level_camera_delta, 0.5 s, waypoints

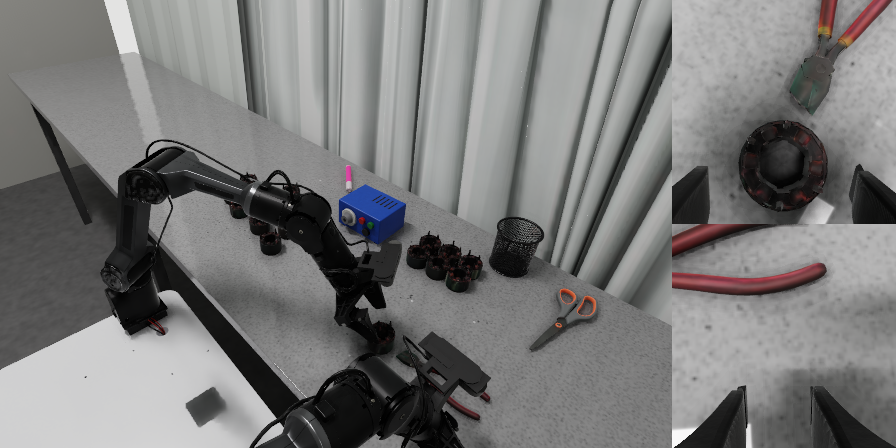R 137 575 302, 39 87 32, 64 0 -77, 28. L 69 559 479, 49 86 -14, -30 2 -95, 62. Camera 626, 0 60 80, 100 -1 0

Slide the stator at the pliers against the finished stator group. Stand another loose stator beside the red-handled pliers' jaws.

R428516601500431500499 L342475639498457503501
